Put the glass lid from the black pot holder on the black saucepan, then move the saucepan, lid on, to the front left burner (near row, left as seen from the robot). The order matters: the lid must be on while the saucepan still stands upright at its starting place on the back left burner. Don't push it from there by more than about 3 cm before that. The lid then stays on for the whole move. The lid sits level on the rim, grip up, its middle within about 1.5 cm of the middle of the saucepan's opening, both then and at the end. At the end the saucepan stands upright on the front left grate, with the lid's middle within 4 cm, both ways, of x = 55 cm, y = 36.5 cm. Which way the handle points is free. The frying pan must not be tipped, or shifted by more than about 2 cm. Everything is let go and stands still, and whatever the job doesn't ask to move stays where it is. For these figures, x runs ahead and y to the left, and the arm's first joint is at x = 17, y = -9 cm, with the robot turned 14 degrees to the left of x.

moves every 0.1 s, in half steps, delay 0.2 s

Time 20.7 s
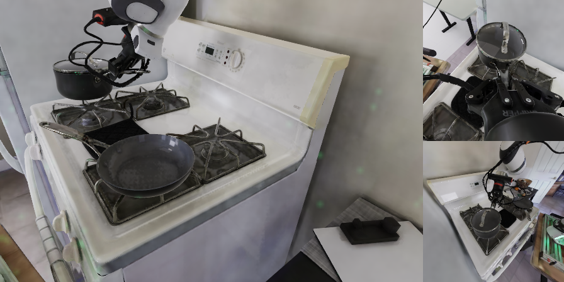C531 R427566449439574529539496592021e418461335

R513540481504502494490
R513534487
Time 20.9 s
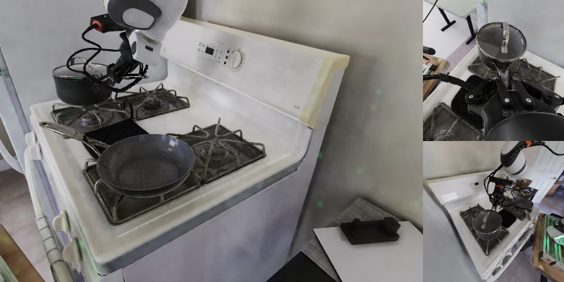C531 R427568448440574529539496592021e418461335

R511524489
R509518489
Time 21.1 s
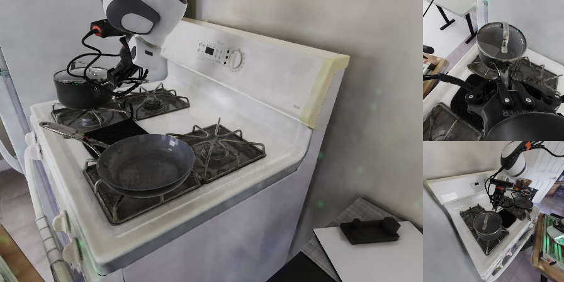C531 R427571447441575529540495592021e418461336

R509512489504500498527
R507508489504498496527
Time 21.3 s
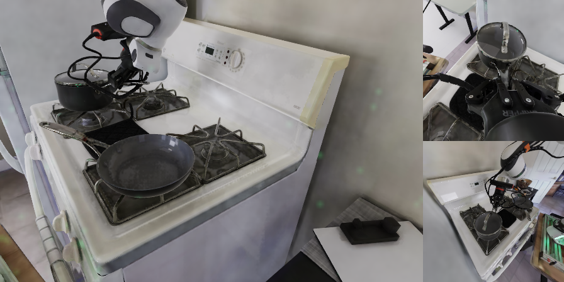C531 R428573447441575530540495592021e419461336

R509508489504498496526
R511512483502498494518
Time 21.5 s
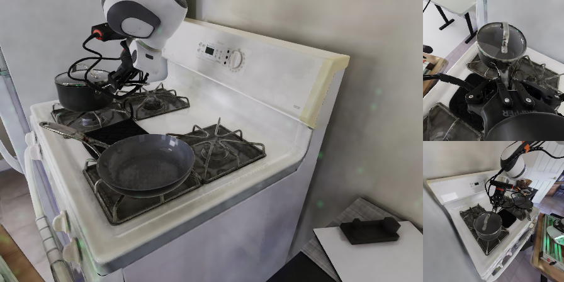C531 R428573447441574530540495591025e419461336

R509518477498498494508
R509520477
